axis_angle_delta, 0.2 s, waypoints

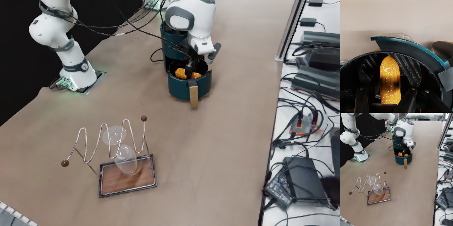R 592 136 86, -18 0 -98, -2 -100 0, 39. Camera 888 -607 724, -34 57 -75, 91 41 -10

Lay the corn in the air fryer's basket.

position: 0.1 0.0 -1.1; rotation: 0.28 -0.71 0.65 0.3; gripper: 0.0
